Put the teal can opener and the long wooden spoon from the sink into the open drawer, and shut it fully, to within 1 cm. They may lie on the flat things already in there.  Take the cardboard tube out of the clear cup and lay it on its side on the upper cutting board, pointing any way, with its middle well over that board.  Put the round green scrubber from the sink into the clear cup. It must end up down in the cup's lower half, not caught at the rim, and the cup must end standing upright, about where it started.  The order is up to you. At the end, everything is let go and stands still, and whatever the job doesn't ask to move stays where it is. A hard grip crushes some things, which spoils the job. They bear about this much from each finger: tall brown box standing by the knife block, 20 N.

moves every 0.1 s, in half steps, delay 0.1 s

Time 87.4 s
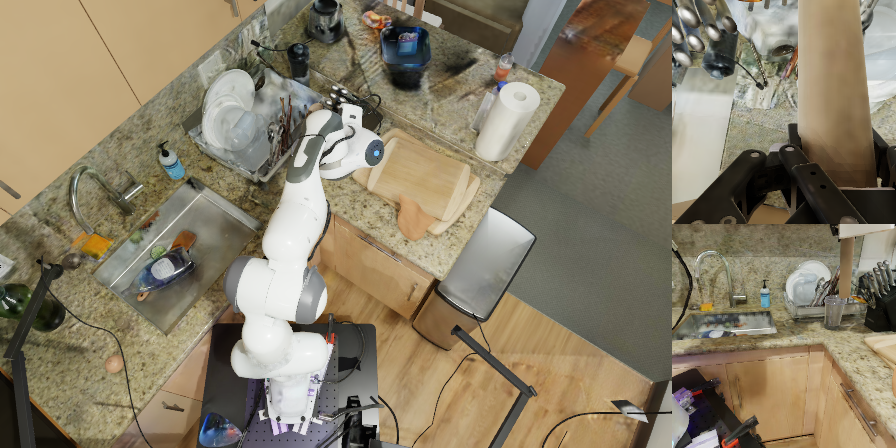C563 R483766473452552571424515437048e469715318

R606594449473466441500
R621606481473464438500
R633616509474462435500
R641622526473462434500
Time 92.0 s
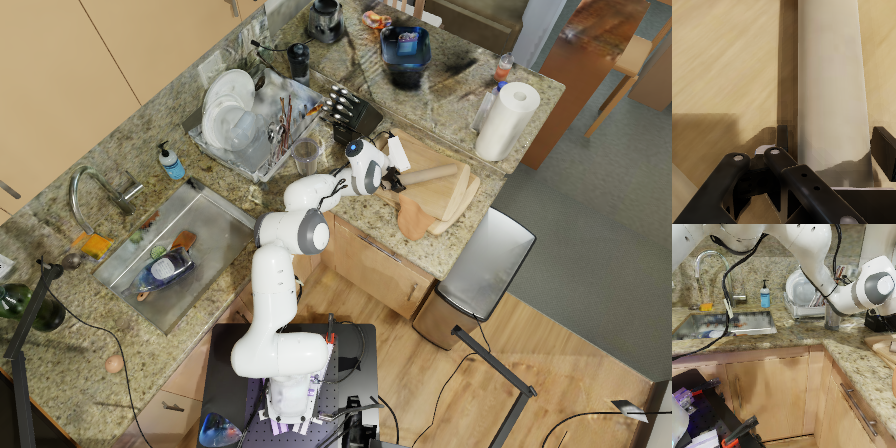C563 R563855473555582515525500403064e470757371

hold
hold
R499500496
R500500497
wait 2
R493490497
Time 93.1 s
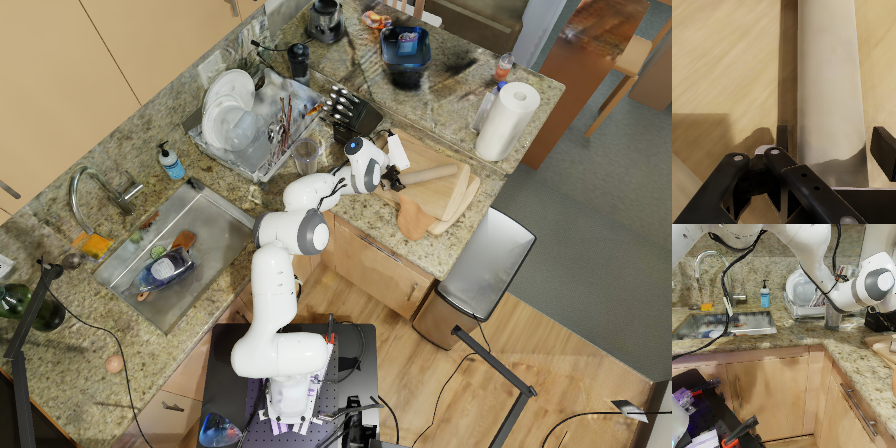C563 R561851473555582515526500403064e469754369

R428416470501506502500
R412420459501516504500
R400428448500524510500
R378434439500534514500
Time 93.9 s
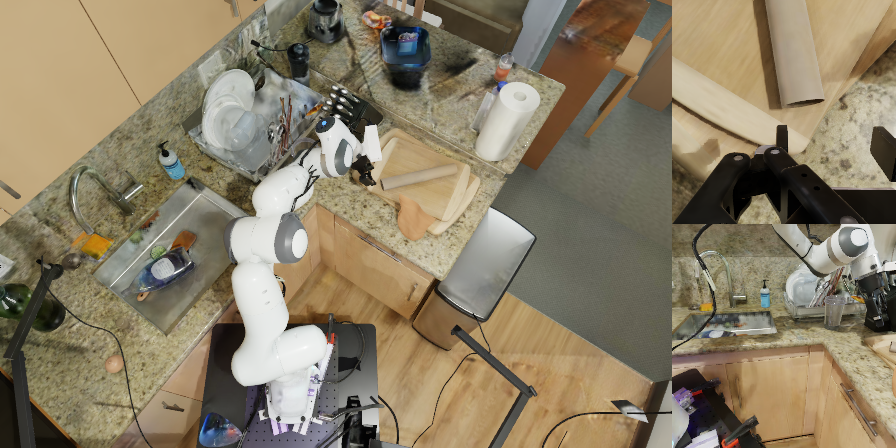C563 R531831463547588502505499400064e457736356

R342452433506546523500e481442425
R340466437508542521516e490446426
R337476439508540521516
R334488441508536519513
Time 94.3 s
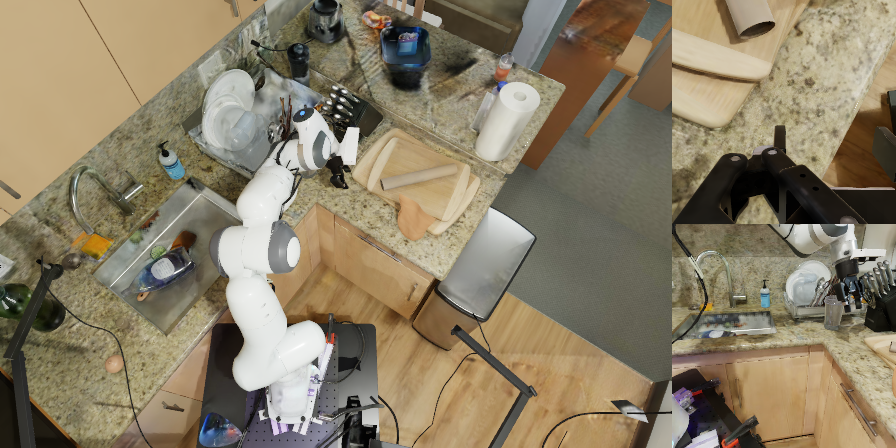C563 R507824454537593494485499401072e453728346

R330498446508532519500
R328512450510526517500
R329522452510524517500
R330528454510522517500
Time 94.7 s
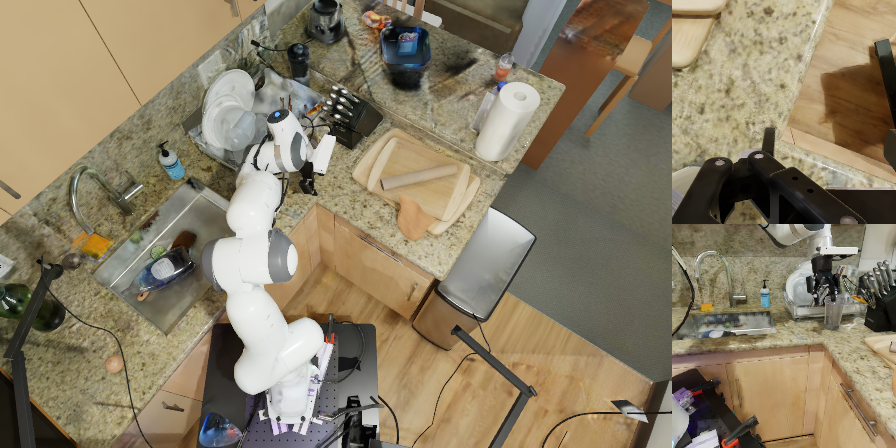C563 R482822447529595492473500404080e452723337

R328530455510522517500
R329532459510522517500
R330532464513522518500
R329534466513522518500
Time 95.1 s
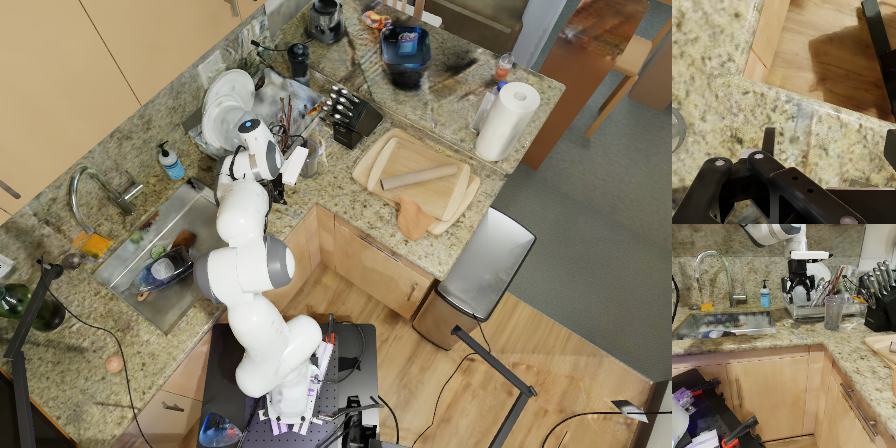C563 R456826439523597493467501406080e450720331

R330534468514522520500
R330534468511524519500
R332534470511524519500
R333534471511524519500
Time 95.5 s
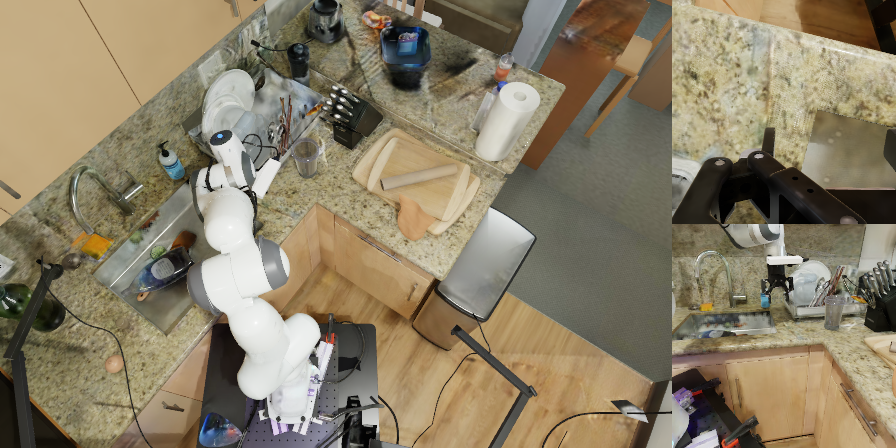C563 R430829433515599495461502408080e448719328

R332536474513524518500
R332536474512524516500
R333538476510524517500
R333540479510524517500e455518512
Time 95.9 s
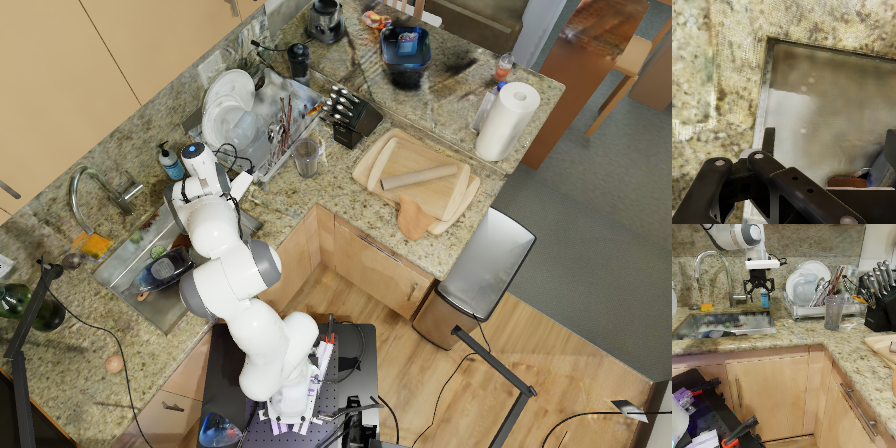C563 R404832427507600499455502411080e444720326

R332544481509524516500e447524518
R333546486509524516500
R333546489509524516500
R330546495509524516500
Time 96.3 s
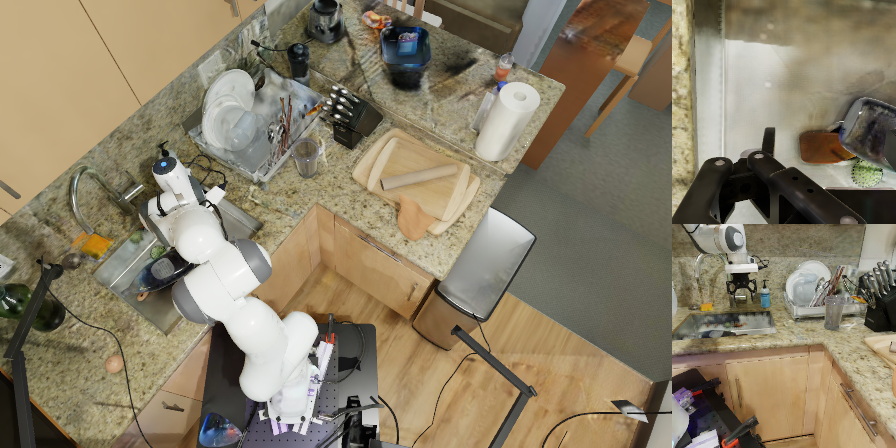C563 R379836419500600503449502414080e439721325

R326548496509524516500
R323552495508524514500
R321558497508524514500
R331576504506522513500
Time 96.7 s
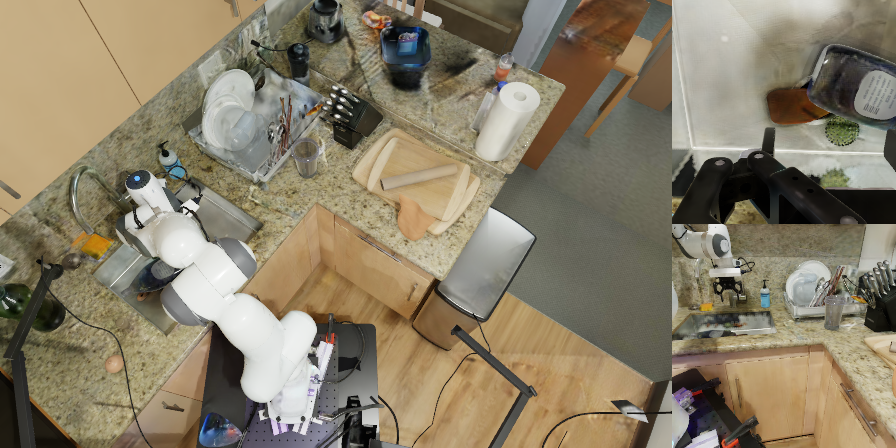C563 R355839414493600507443501418080e430725326

R342592512506520513500
R362614524504518509500
R380630531503516508500
R402636538503514505500
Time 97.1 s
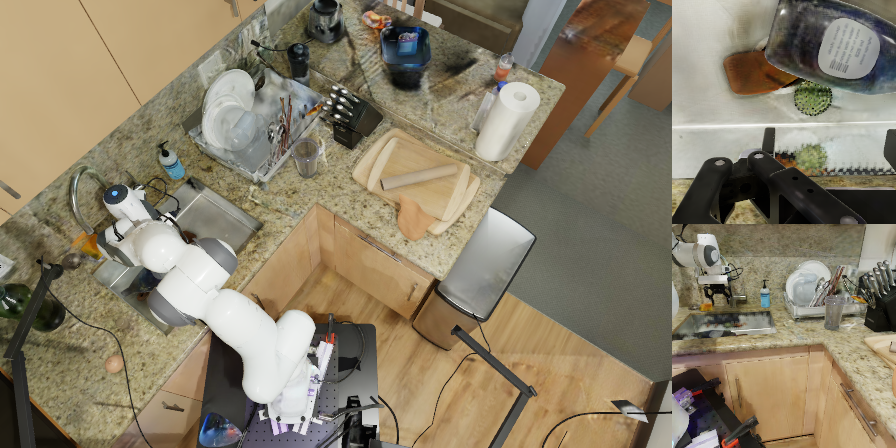C563 R334848410488599509439500421080e419733329

R417636542503514505500
R434622542502512503500
R446606538502510503500
R457582536502510503500
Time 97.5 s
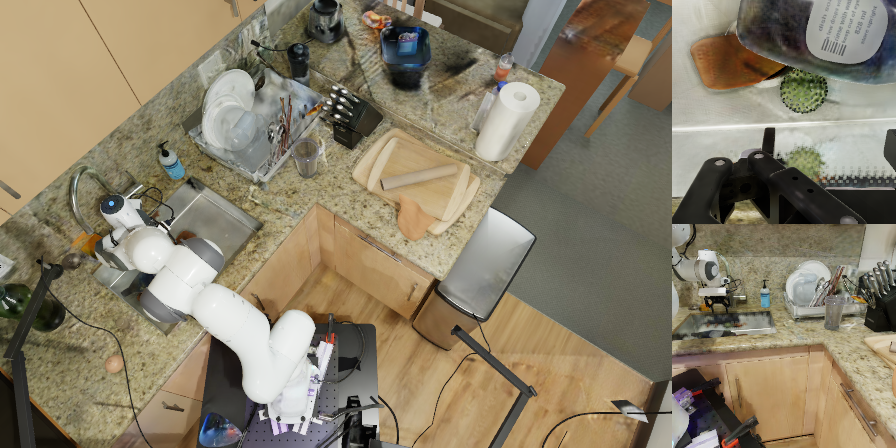C563 R324864412488599509437500422080e409744334

R466564531503510505500
R474546528503508505500
R481536525502508503500e484536516
R486528522502508503500
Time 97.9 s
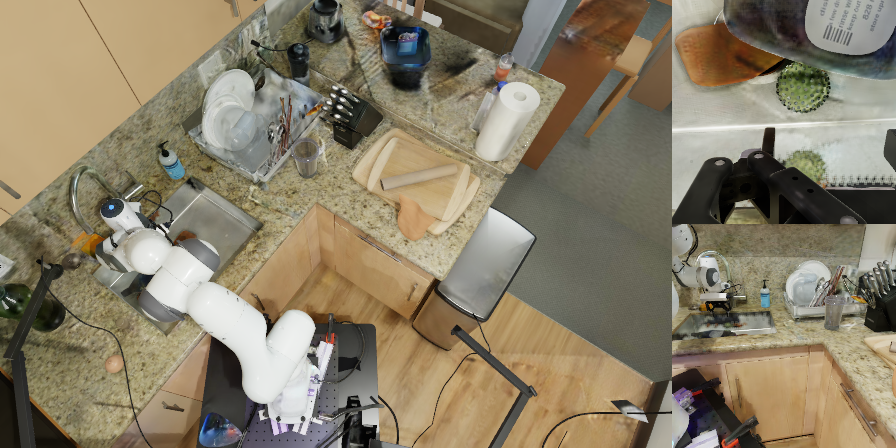C563 R321870413488599510437500422080e405750336

R491526521502508503500
R495528523503508500500
R496528522503508500500
R497526520503506500500
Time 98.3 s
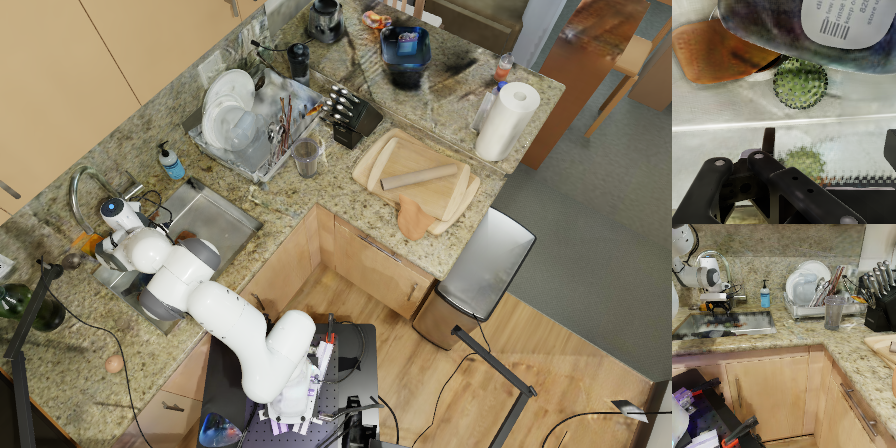C563 R320871414487599510436499423080e405751337

R497520517
R498512511
R499502506
R501494502
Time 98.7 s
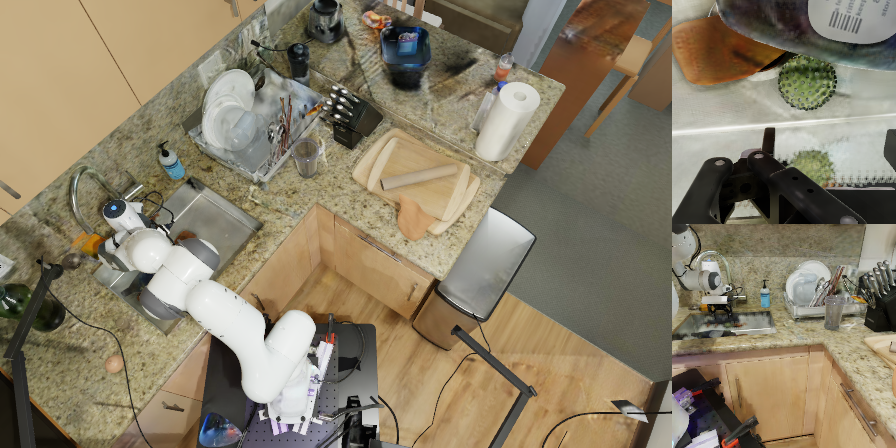C563 R319875416487599511434500425080e404754338

R502492499
R503494498
R504496495
R504496492
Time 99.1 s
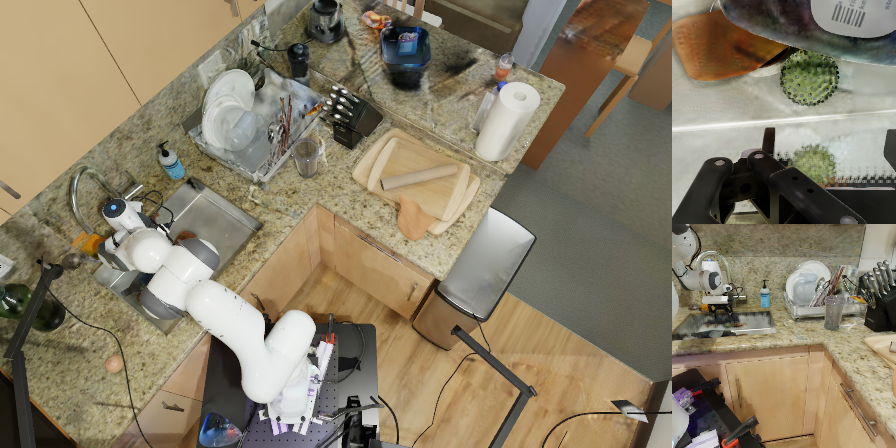C563 R319874417487598512434500425080e404754338

R504496492
R504496492
R505498494
R505498494
R507498495
R507498495
R506512498
R504526499
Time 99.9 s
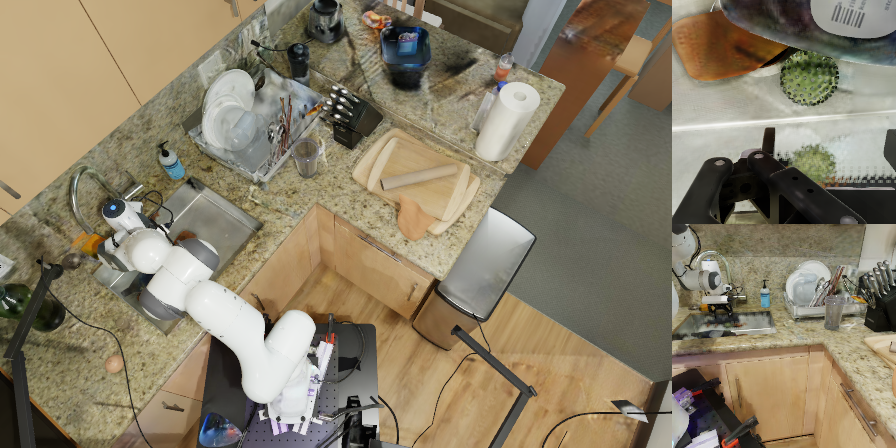C563 R319874416487598512434500425080e403754338

R505554507
R502580513
R497600517
R491612521
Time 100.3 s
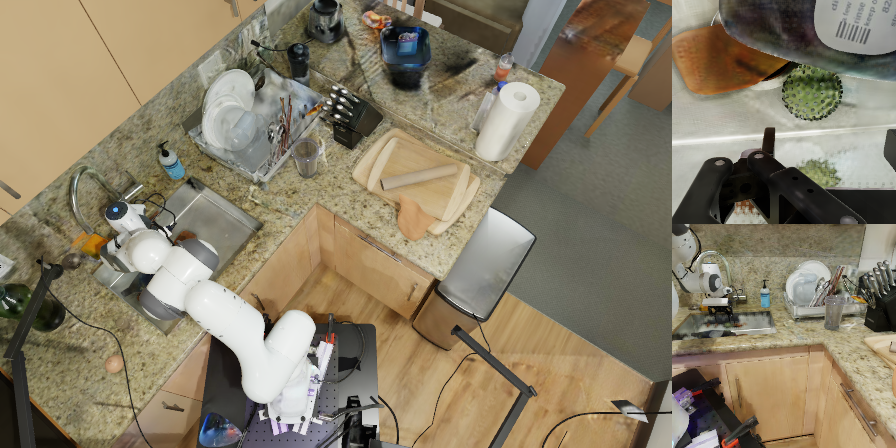C563 R321879415489599511434501425080e403756338

R485610520
R479602519
R476584517500498507500
R474568516500498507500
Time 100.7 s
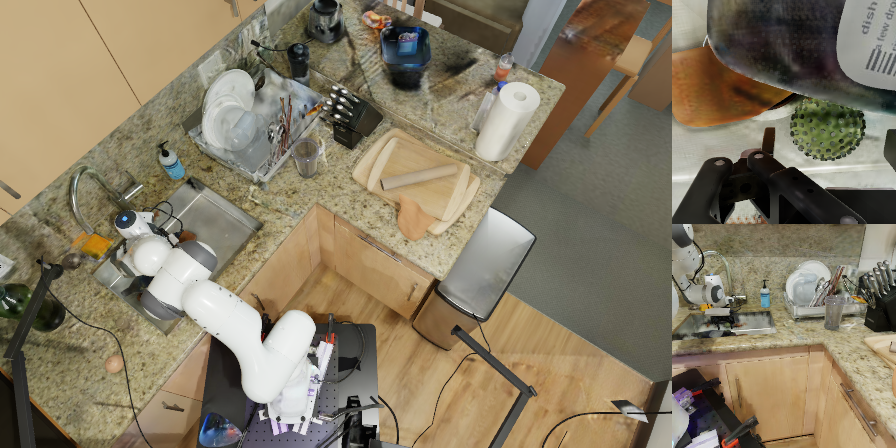C563 R323893416491599511434502425080e400763340

R476550515500498507500
R478540513499498508500
R479530512499498508500
R479522512499498508500
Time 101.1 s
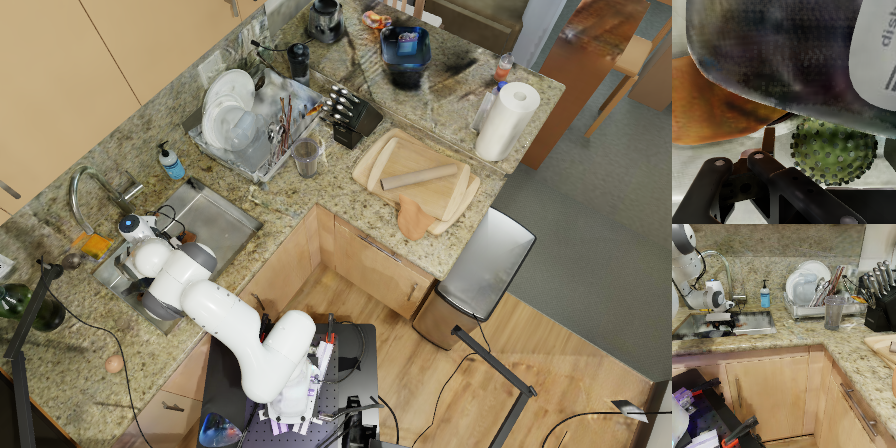C563 R324899416491599511434502425080e398768341

R478518513499498508500
R478516513500498507500
R476516512500498507500
R478516511500498507500
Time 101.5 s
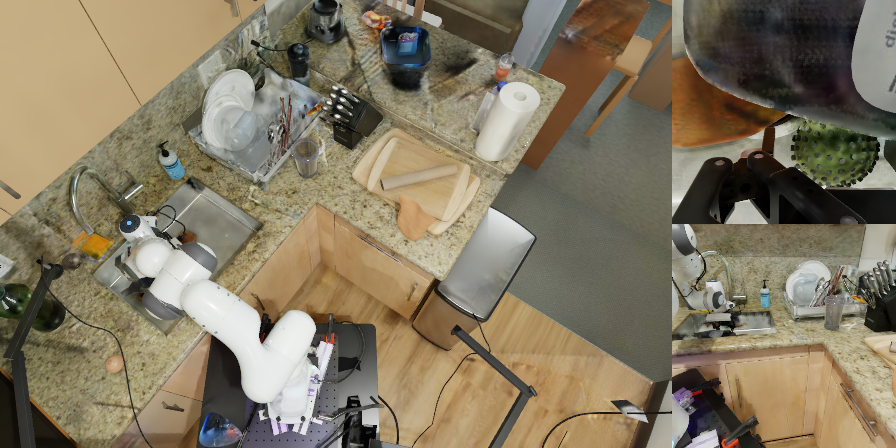C563 R323900416490599511433502425080e398769342

R483516510500498507500
R487512509
R493506507
R497500502
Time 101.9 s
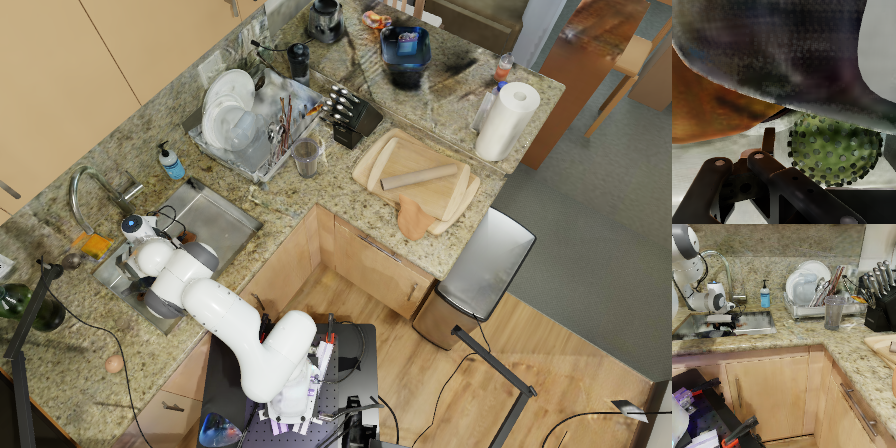C563 R321902417487599511434500425080e398771343

R497496500
R499496496
R502496496
R504498495
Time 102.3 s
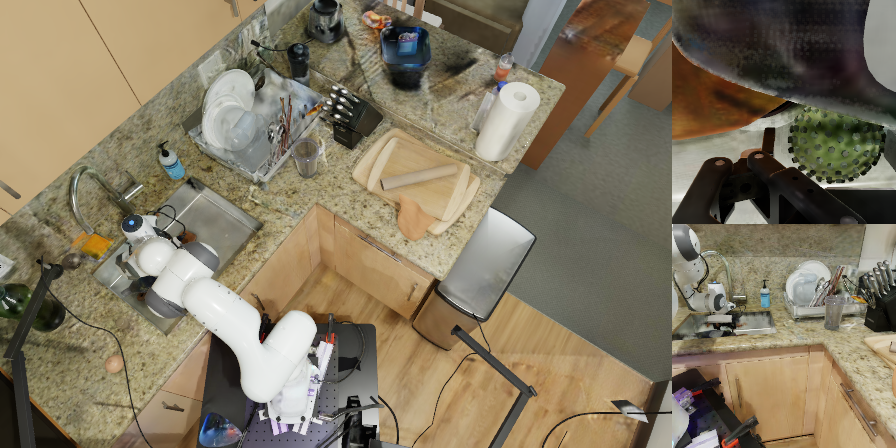C563 R320902418487598511434500425080e399772344

R505498497
R505498497
R505498497
R505498497
R505498497
R505498497499500498460
R505498497499500498460
R505498497499500498460
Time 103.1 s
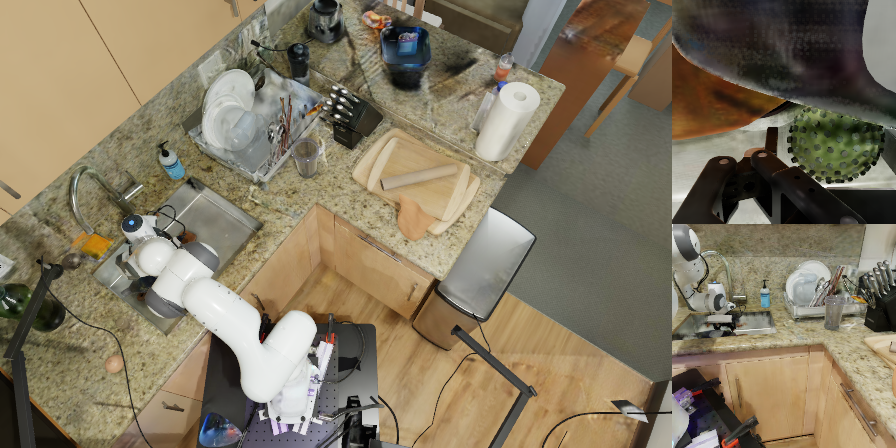C563 R320902418487598511434500425072e399772344

R505498497499500498460
R505500497499500498460
R505500497499500498460
R503500498499500498460
